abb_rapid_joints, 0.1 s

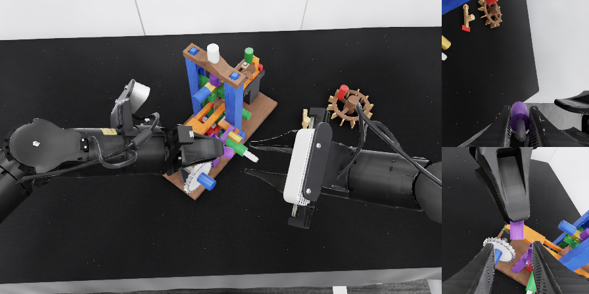R joints 33 60 -51 47 35 -79, 212 -52 267, 40 80 -45, 90 -26 35, 29. L joints -32 73 -59 -59 44 2, 238 13 252, 22 -85 -47, -16 -51 85, 15. Camera 2 -3 704, 47 0 -88, -4 -100 -2
T_ROB_R: MoveAbsJ [32.5,59.9,-51.1,46.9,34.9,-79.4], vmax, fine, tool0;
T_ROB_R: g_MoveTo 29.4;
T_ROB_L: MoveAbsJ [-32.1,73.3,-59.3,-59.4,44.4,2.4], vmax, fine, tool0;
T_ROB_L: g_MoveTo 14.5;

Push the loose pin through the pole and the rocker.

T_ROB_R: g_MoveTo 29.2;
T_ROB_L: MoveAbsJ [-32.4,73.2,-59.9,-60.4,45.6,3.0], vmax, fine, tool0;
T_ROB_L: g_MoveTo 0.0;
